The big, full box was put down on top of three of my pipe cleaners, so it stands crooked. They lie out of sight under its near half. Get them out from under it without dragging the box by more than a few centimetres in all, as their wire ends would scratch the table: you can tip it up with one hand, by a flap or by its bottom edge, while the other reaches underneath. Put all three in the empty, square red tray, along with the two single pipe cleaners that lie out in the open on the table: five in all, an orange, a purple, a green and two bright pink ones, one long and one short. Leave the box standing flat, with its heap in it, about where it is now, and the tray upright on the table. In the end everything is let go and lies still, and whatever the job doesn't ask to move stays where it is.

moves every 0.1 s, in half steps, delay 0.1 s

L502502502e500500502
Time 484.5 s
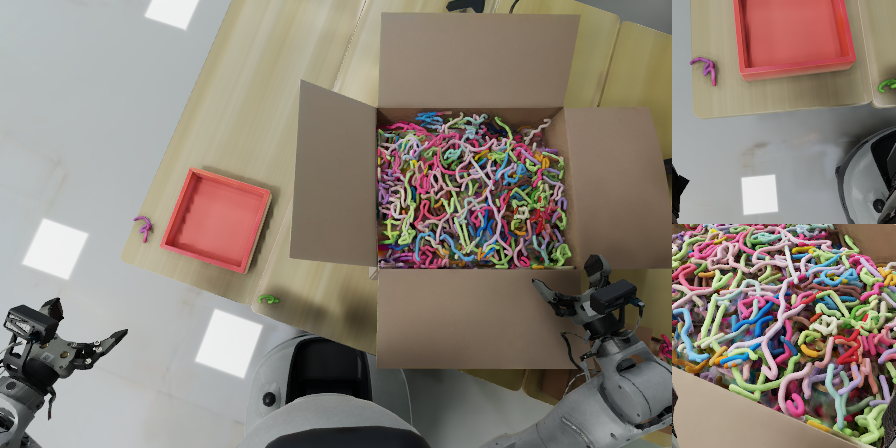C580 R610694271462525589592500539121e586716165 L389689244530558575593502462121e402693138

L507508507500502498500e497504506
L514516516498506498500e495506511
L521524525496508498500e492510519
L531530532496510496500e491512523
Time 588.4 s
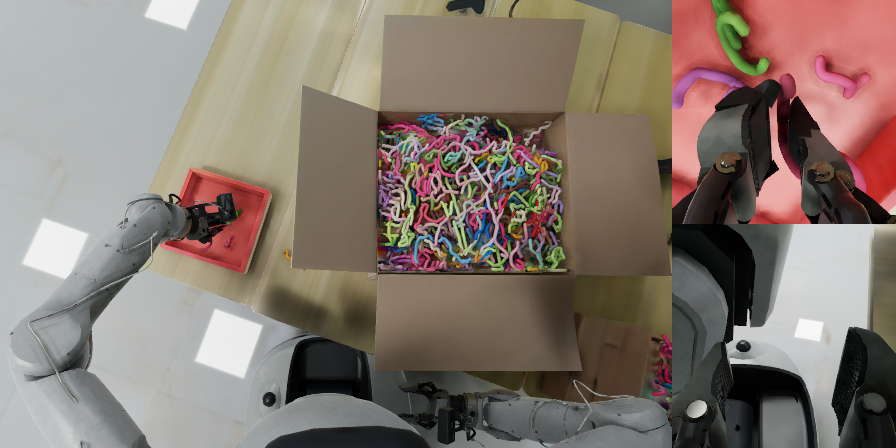C580 R538754189401508507507499600061e626674194 L421769296534593511527502404005e389660229

L500512498498500502527
L500504500498500502527
L502500500500500500519
hold
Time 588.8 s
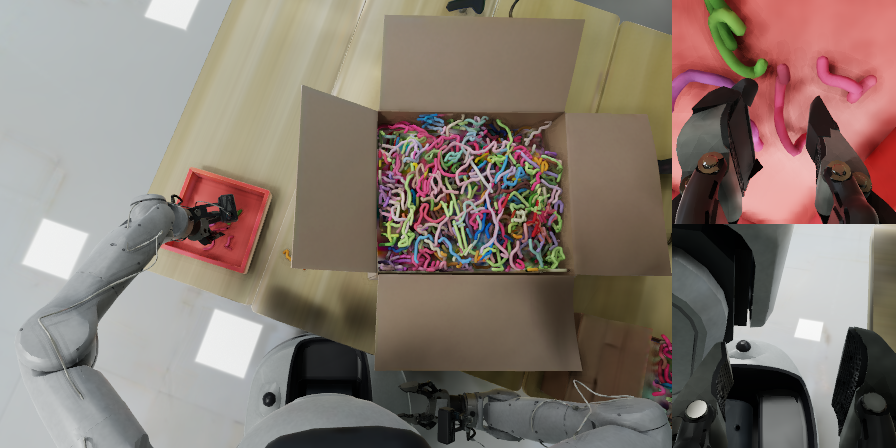C580 R538754189401508507507499600061e626674194 L421771296533594510527501404028e390661230

hold
hold
hold
L512456499
L523412497
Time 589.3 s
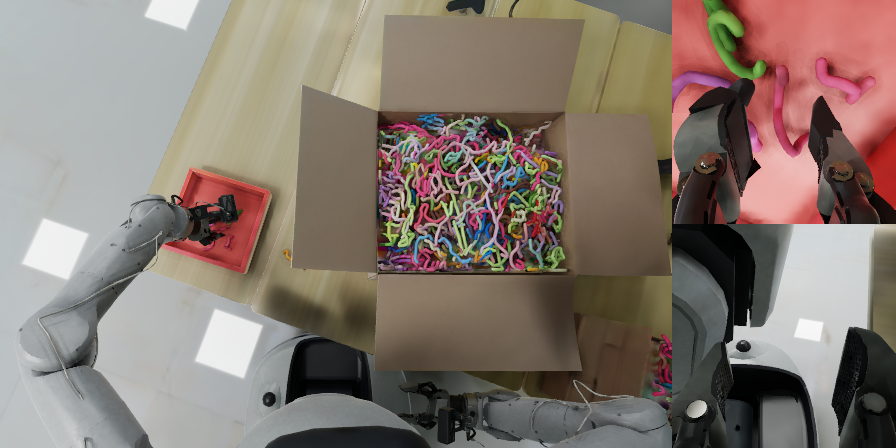C580 R538754189401508507507499600061e626674194 L421770295533594510527501404029e390660229

L548394501502500498518
L567402498502500498518e485442492
L577408493502502498526e494446497
L571412492500502500517
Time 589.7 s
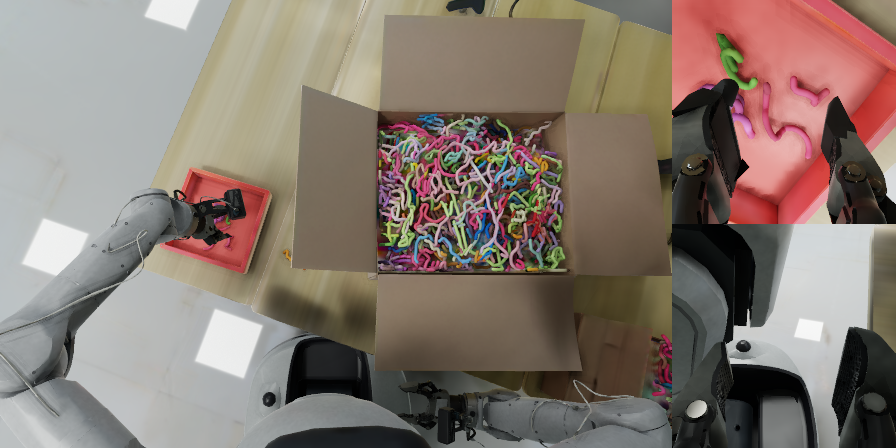C580 R538754189401508507507499600061e626674194 L431751294533594511528501404049e385650227

L545448495500502498509
L516482502
hold
hold
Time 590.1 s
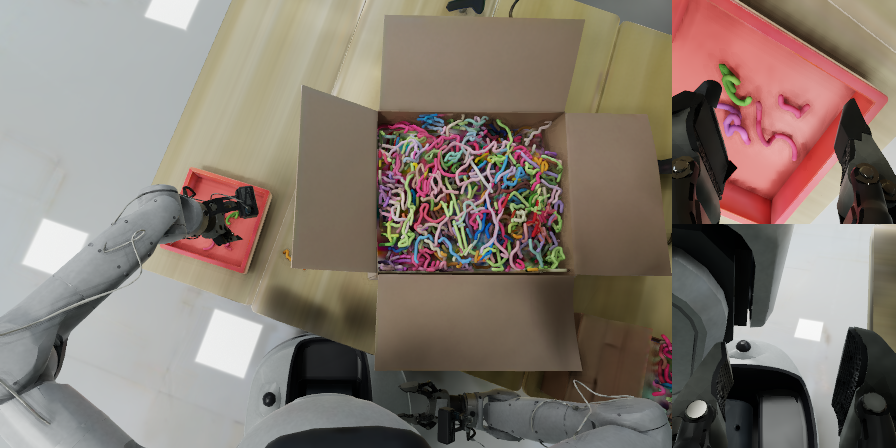C580 R538754189401508507507499600061e626674194 L438742293534594510527501404061e385645227

L506508497500504502500e506504505
L527530491501518506500e520512520
L558558482501536508500e540526541
L584580465499550510500e559538551
L598592451499556510500e569548552
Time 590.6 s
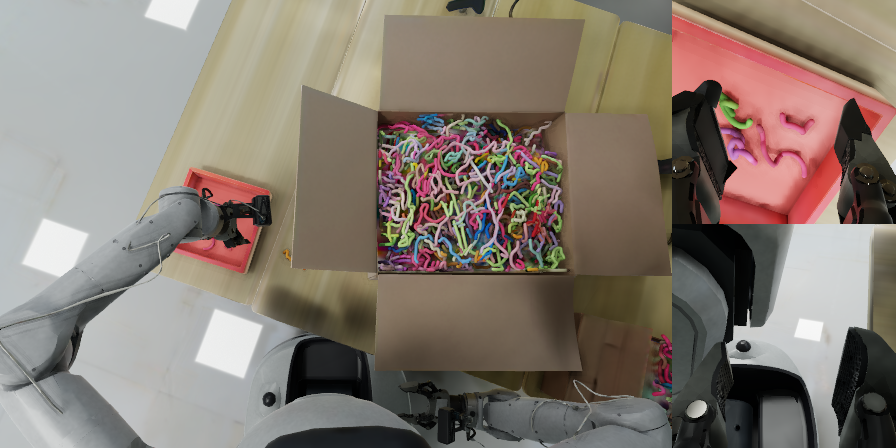C580 R538754189401508507507499600061e626674194 L446750291530595506509504400061e391649232

L606592440497558506500e573552547
L598582435496554504500e570552538
L579566441496544504500e559544527
L551540459496526502500e539528514
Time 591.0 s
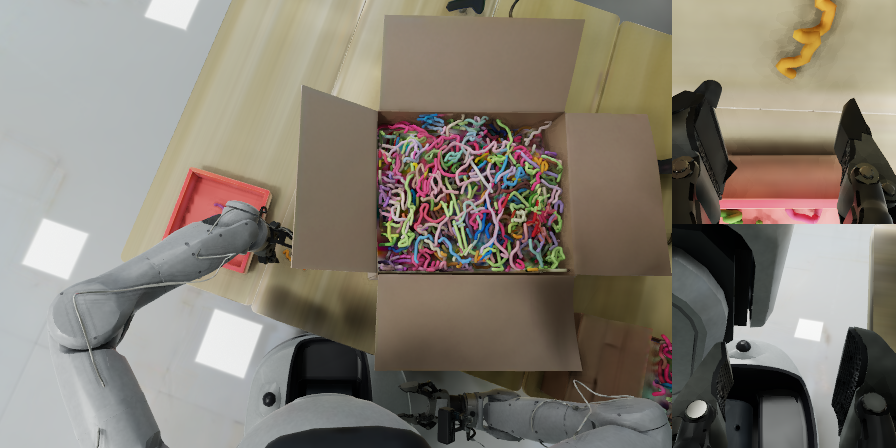C580 R538754189401508507507499600061e626674194 L465767280526596494469502405061e404658241

L522516482498510500500e515512506
L502504498
hold
hold
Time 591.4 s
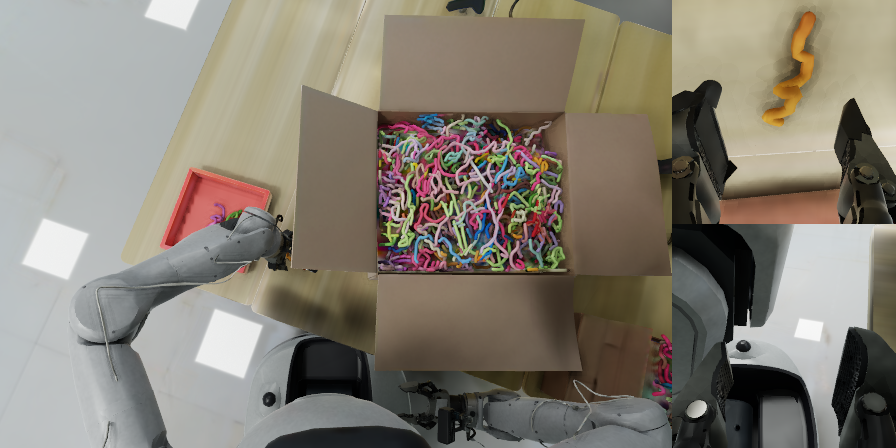C580 R538754189401508507507499600061e626674194 L470770277525596491462501408061e408661242

hold
L505512494
L509522491
L511524489
L509524491
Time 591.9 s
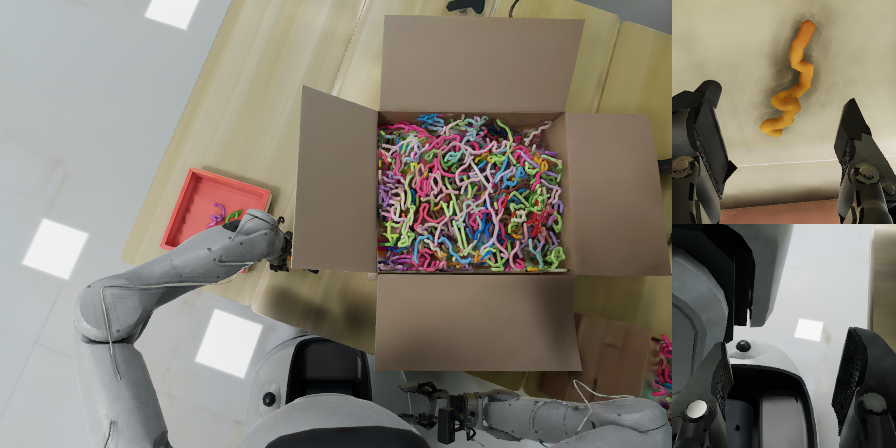C580 R538754189401508507507499600061e626674194 L470773276525596491462501408061e409662242

L511524491e519502508
L511524489e521500508
L505512494500500500460
L500504500500500500460
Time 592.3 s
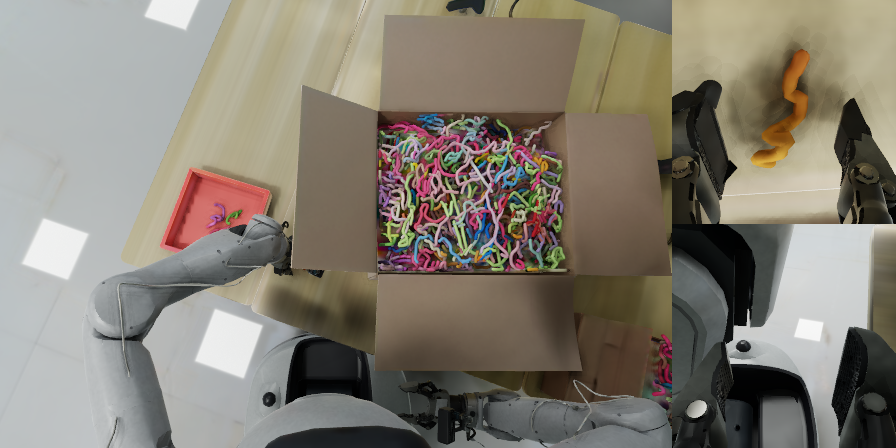C580 R538754189401508507507499600061e626674194 L472778274525596491462501408055e412664243

L500500500500500500460
L500500500500500500471
L500500500500500500484
L500500500500500500485
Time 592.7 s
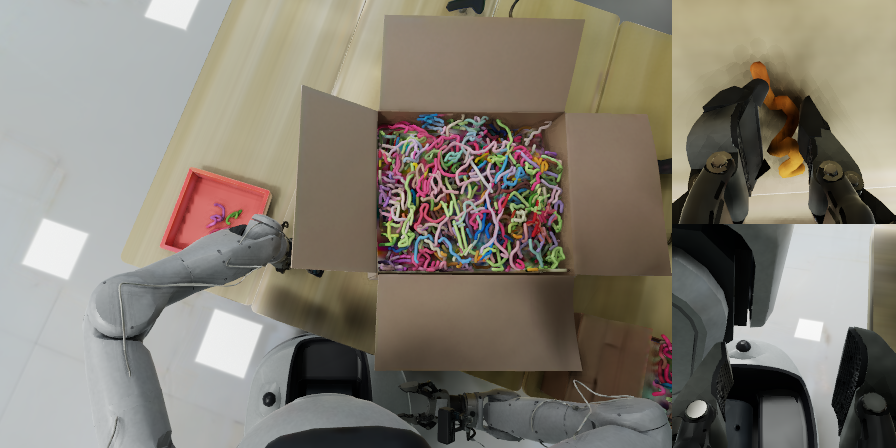C580 R538754189401508507507499600061e626674194 L472778274525596491462501408016e412663243

L500500498500500500486
L500500500500500500486
L500470500
L500438500
L504420504
L503420506
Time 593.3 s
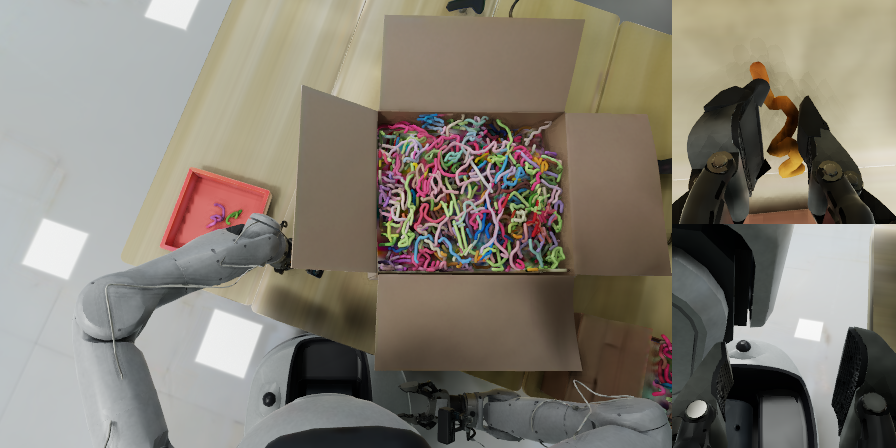C580 R538754189401508507507499600061e626674194 L472770273525596490462501408015e410659243

L502452504e492460501
L502482504e502480504
hold
hold
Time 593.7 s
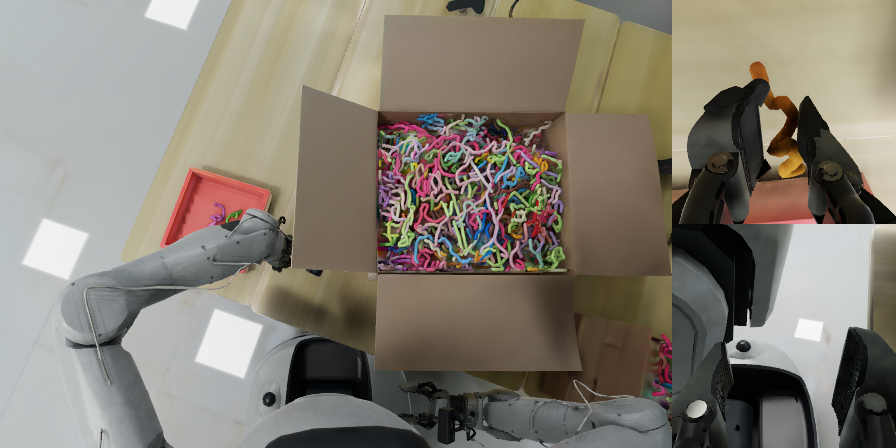C580 R538754189401508507507499600061e626674194 L472762274525596491462501408015e407653243

hold
L494496521502488500490e496502498
L467488579506458499490e481512488
L418478640508424499490e463524476
L361470659506402499490e450528466
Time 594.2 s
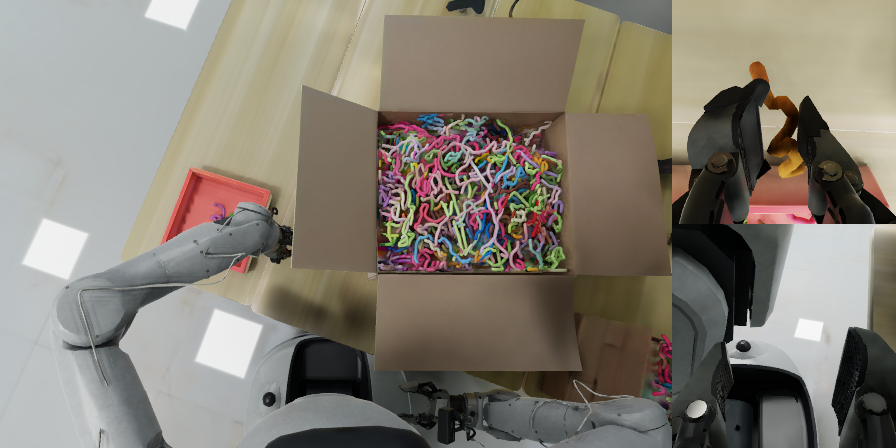C580 R538754189401508507507499600061e626674194 L468761285526596499482504402015e405654242

L328470635500396498490e448526462
L331478589494410497490e456522465
L384488545492442497490e472514477
L450496514496476498490e489506491
